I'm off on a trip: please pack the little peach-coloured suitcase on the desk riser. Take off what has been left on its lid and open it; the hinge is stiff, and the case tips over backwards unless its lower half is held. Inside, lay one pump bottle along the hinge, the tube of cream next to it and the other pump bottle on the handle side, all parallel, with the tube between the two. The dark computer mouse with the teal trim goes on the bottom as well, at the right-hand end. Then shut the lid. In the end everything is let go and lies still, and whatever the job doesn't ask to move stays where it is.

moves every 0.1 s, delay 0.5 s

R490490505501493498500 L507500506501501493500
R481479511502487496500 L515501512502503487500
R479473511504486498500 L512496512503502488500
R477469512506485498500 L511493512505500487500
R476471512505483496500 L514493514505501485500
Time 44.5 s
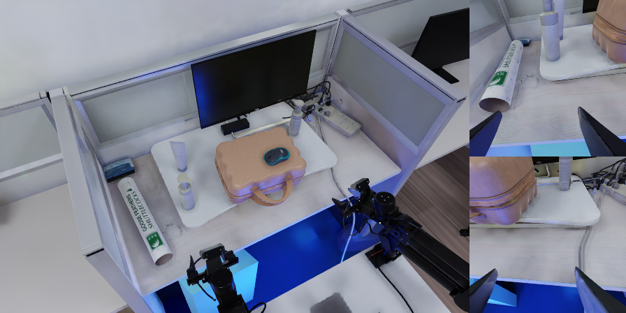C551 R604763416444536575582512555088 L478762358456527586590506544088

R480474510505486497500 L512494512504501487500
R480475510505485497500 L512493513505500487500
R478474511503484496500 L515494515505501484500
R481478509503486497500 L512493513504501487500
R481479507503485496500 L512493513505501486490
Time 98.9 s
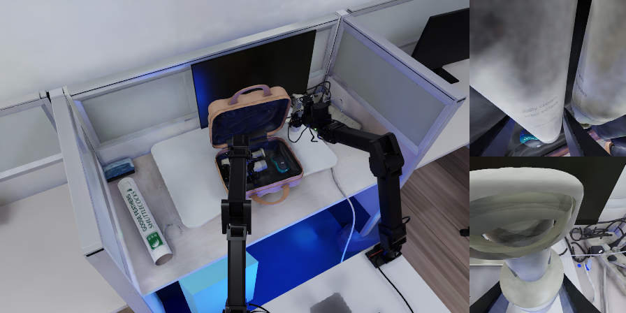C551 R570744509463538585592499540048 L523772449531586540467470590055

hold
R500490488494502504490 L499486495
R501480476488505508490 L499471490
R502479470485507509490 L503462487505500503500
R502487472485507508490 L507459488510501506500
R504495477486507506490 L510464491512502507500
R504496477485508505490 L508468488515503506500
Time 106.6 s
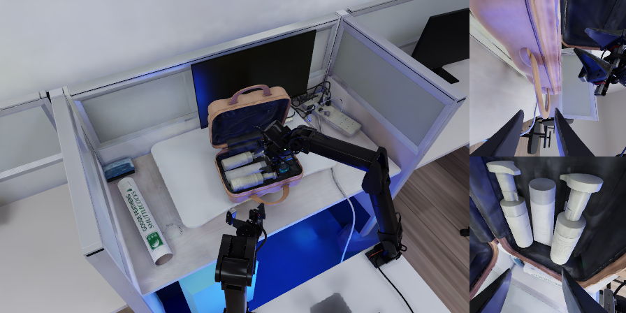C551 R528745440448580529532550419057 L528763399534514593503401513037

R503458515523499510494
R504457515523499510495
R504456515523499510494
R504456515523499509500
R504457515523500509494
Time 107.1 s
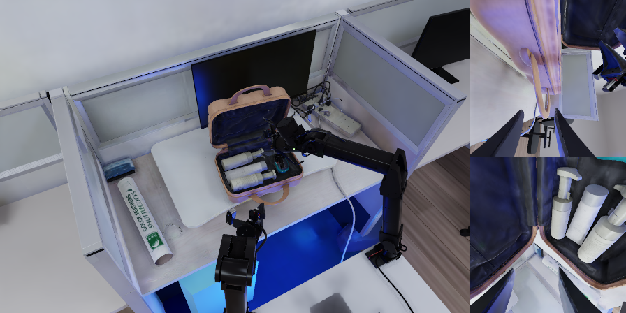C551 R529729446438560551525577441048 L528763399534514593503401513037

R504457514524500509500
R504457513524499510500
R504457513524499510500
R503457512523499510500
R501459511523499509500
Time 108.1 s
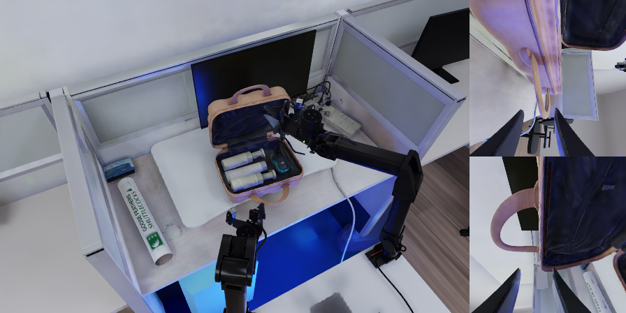C551 R532695460428499569501600502037 L528763399534514593503401513037

R499487500508499503500
R502489497504499502500
R502492498503500501500
R502492498503500501500
R502492498503500501500
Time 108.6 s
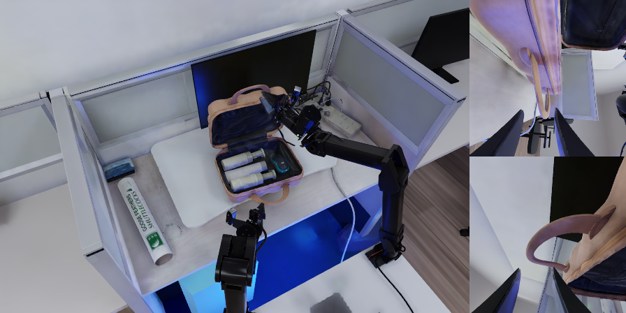C551 R527687468428471564490595531037 L528763399534514593503401513037

R501493498
R501495499
R501497499
hold
hold
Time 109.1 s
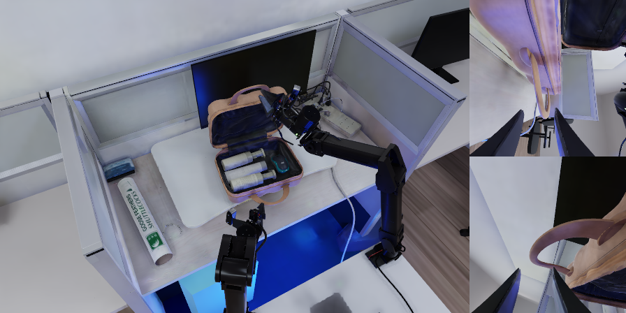C551 R528685468428469563489594533037 L528763399534514593503401513037

hold
hold
hold
R492498505 L502501506
R485495509 L504501510
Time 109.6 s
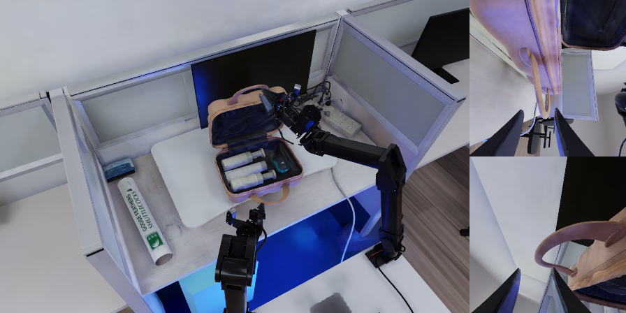C551 R528684468428468562488593535037 L528763399534514593503401513037

R482499510 L504501511
R483505509 L504501509
R486505508 L503502507
R489503507 L502501506
R491505505 L500500504
R492505505 L501501505
R492504506 L502502506
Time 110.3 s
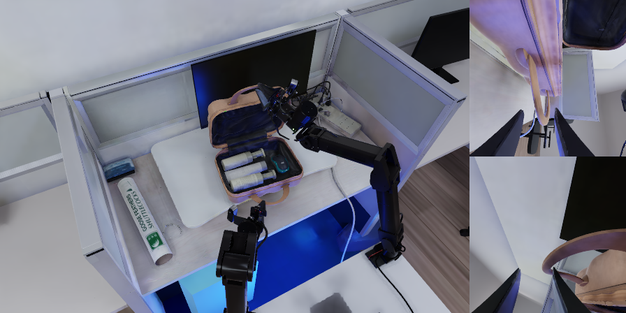C551 R523680470428466561487592536037 L530763403535514593503401513037

R492504507 L502501507
R492504507 L502501507
R494506505 L501502505
R496507504498500499494 L501502502499499500494
R497507503499500499494 L500502500499499500494
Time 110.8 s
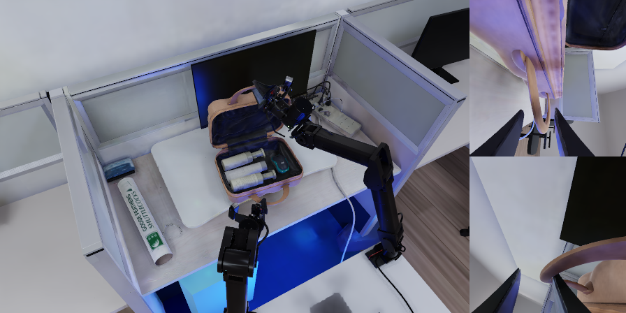C551 R520679472428466561487592536037 L531764406535514593504401513037

R497506502499500499488 L500502500499499500488
R498505502499500499488 L499502500499499500488
R498504501499500500488 L499502500499500500488
R499502500500500500488 L500501500500500500488
R499500500500500501490 L500501500500500500490
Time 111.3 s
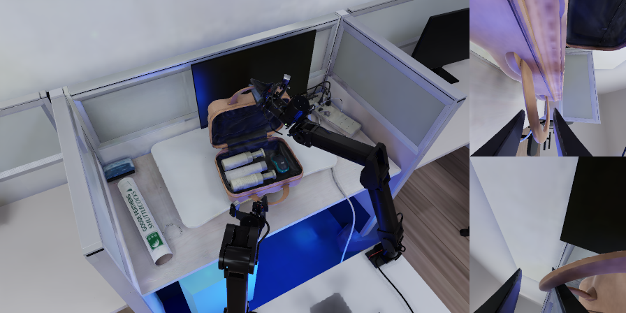C551 R519679473428467561487593536032 L532763408535513593504401513032

R500498499500500501492 L500499500500500500492
R500498499500500501493 L500499500500500500494
R500498499500500501495 L500501499500500500495
R500498499500500501495 L500501499500500500495
R500498499500500501504 L500500500500500500495
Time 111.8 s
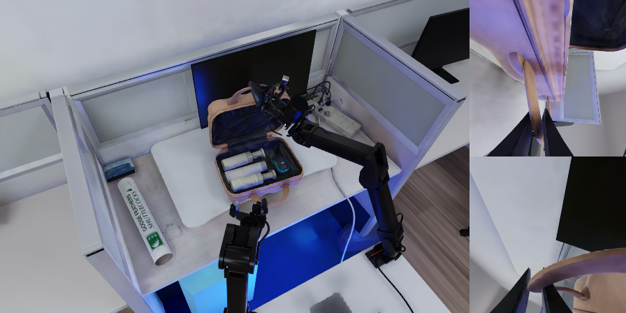C551 R518681474428469562489593534013 L532764408534514593504401513009

R500498499 L500500500500500500504
R500498499
R500498499
R500498499
R500498499
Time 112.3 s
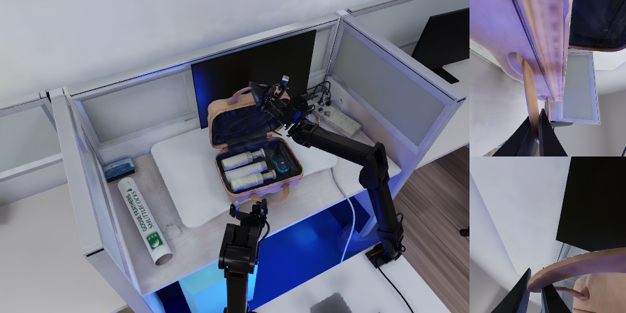C551 R518681474428469562489593534013 L532764408534513593503401513007

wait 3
R503501490
R507503480499500500500
R510507470497499498500
R511512465495499496500 L500498501
R510513466494499496500 L500497501
R510516467494499496500 L500497501
R511518467494499496500 L500497501
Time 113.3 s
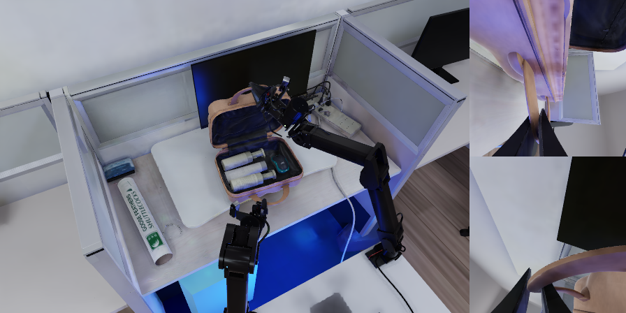C551 R520681471430467563487593535013 L532764407534514593503401514007

R511519468494499496500 L500497501
R511521469494499496500 L500497501
R511523468494499497500 L500498501
R511524469494499497500 L500498501
R511526471494499496500 L500498501
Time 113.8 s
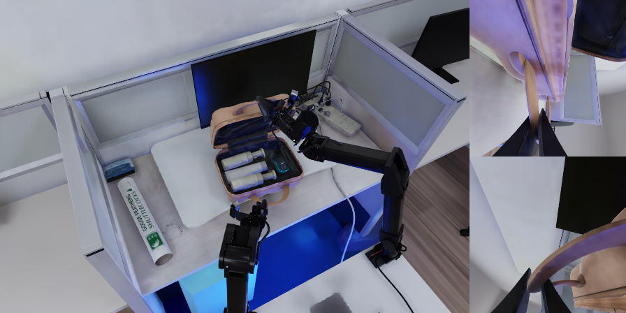C551 R525685455429473565490595528013 L532765407534515593503401514007

R511528471494499496500
R511528473494500496500 L499499500
R510530474495500496500
R510531475495500496500
R510532476495500496500
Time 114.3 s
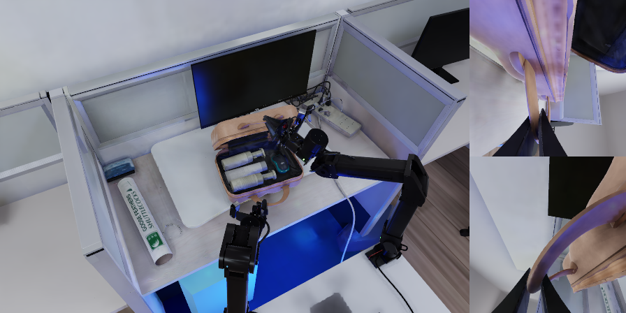C551 R531693440427481566492598520012 L532765407534514593503401514007

R510534477494500496504
R510536478494500496500 L500500500
R509536479495500496500
R509537481495501496500
R509539483495501496504
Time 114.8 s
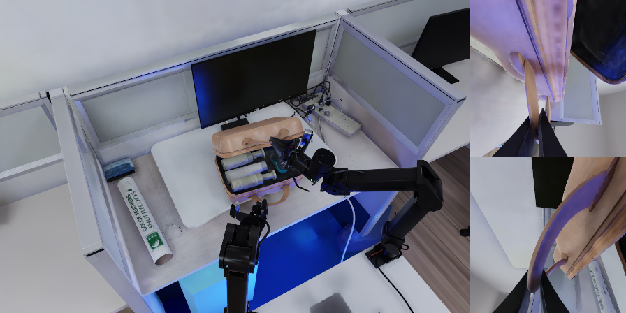C551 R535704427427488567495599512011 L532765407534514593503401514007

R509539484495500495500 L500501500
R508541485496500495500
R508543487496501496500
R507543488496501496500
R507544490497501496504 L499502500
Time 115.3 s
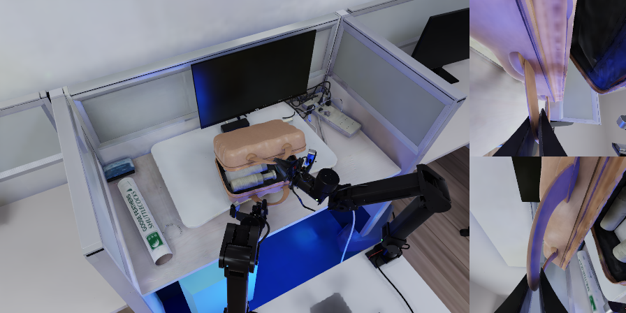C551 R539719416426495567497600504009 L532764407534514593503401514007

R507546491498501496500 L499502500
R506547493498501495500 L500502500
R506545495499501495500
R505542497499501495500 L500502499
R505538499498500495500 L500503499
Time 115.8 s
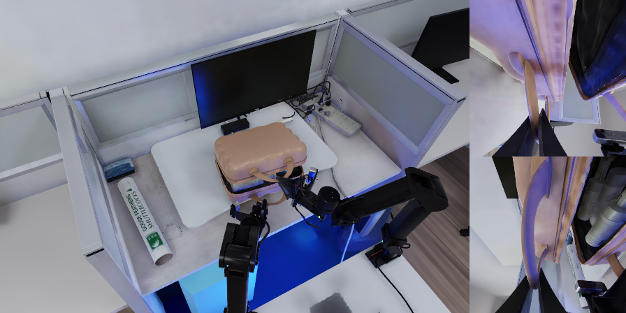C551 R542734409426499567498600499008 L532764407534513593503401513007

R505532500498500495500 L500503499
R505529500498501495500 L500503499
R505527501499501495500 L500502499
R505525502499501495500 L500503499
R505522502499501495500 L500503499
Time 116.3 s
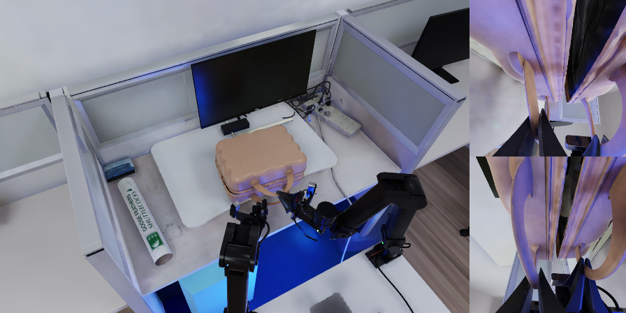C551 R543749406426500567498600498008 L532764408534513593503401513007

R505521502499501495500 L500502499
R505522502499501495500 L500502499
R505522503499501494500 L500502499
R505521503499501494500
R505520503499501493500
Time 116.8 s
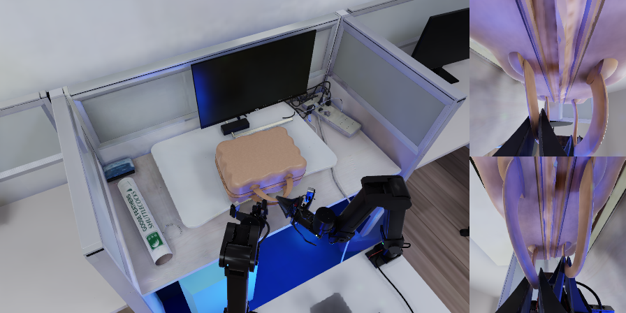C551 R543755405426500567498600497008 L532764408534513593503401512007

R505520503499501492500
R505520503499501491500
R505520503499501491500
R505520503499501491500
R505520503499501492500
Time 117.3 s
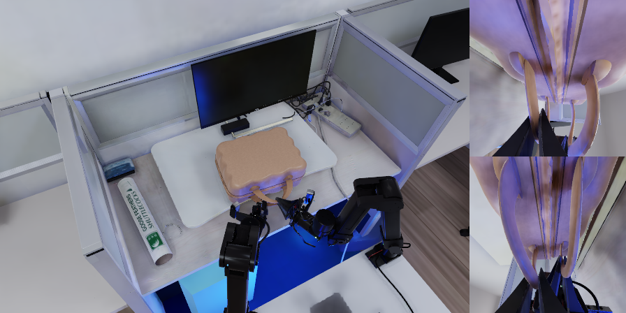C551 R543757405426498567495600497008 L532765407534513593503401513007

R505520503499501492500
R505519503499501492500
R505519503499501491500
R503511501499501491514 L500500500500500500514
R501502501499501491512 L500500500500500500514
R501500501500501493521 L500499500500500500522
R500499500500501495513 L501498501501501499514
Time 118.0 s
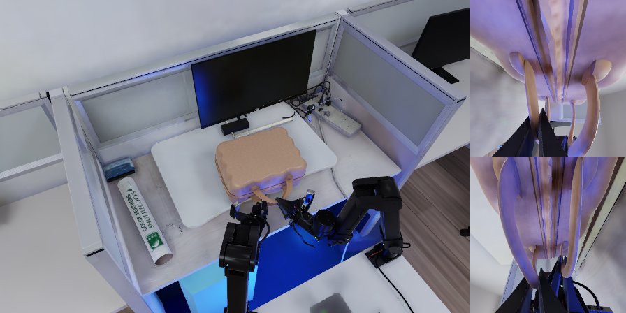C551 R543757405425498567494600497008 L532765407534513593503401513007

R512503492500501495507 L495495487501501499508
R523503484500501496500 L490493474
R528504482500501497500 L489491471
R519502490 L494493482
R526491497501502498500 L486484481
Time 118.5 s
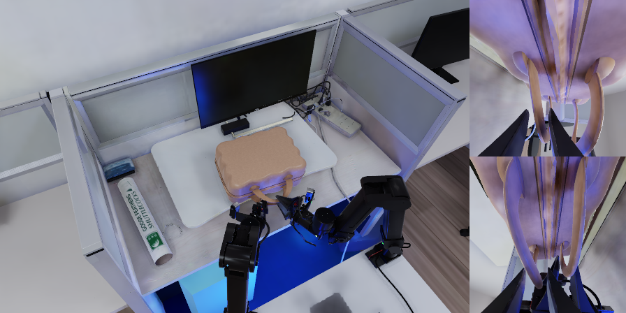C551 R543755405426502567499600495032 L531765407533514593504401514032

R537481500501501497500 L475474475
R528488501501501496500 L482483482
R511504501501501494500 L497500492497502501500
R502511500501500493500 L503507498496502501500
R502508501501501495500 L501502500
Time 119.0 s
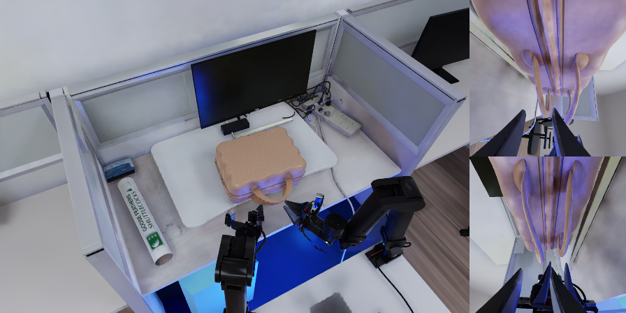C551 R552753398425503566499600495032 L526761396533513593503401513033

R502507501501501496500
R502507501501501496500 L501499501
R502505501501501497500
R501504501
R501502500
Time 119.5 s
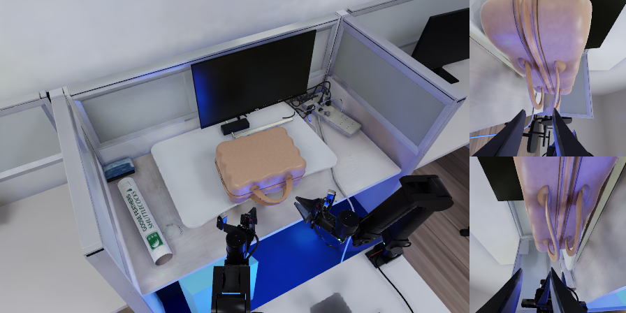C551 R558748398426503567499600495032 L521757392533514593504401514033

hold
hold
hold
hold
hold
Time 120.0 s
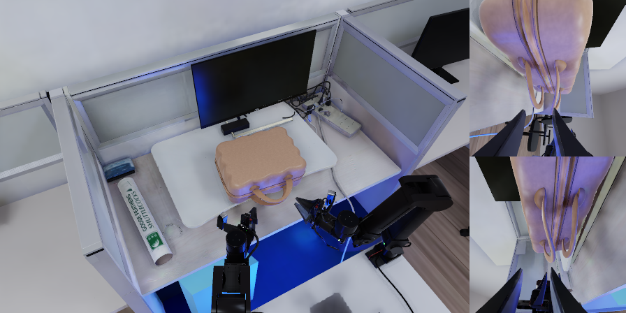C551 R559750399426505568502600495032 L521757392534514593504401513033

hold
hold
hold
hold
hold
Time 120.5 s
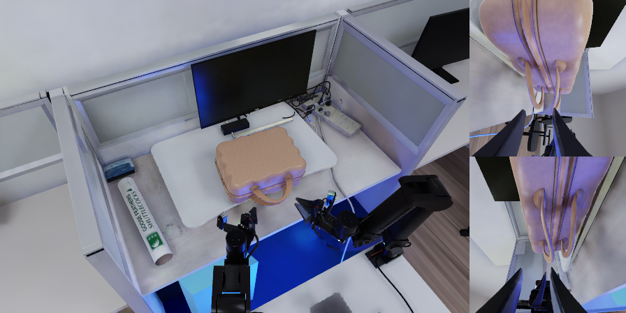C551 R559750399427505568502600496032 L521757392534514593504401513033

hold
hold
hold
hold
hold
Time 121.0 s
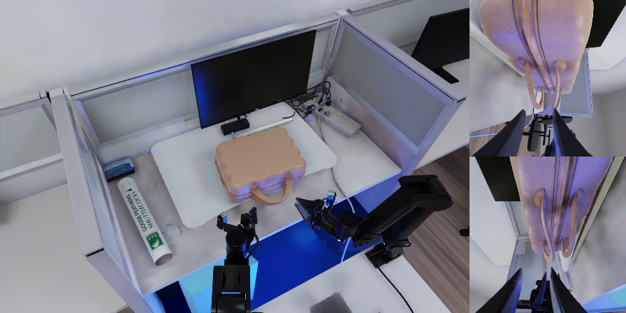C551 R559750399427505568502600496032 L521757392534514593504401513033

done
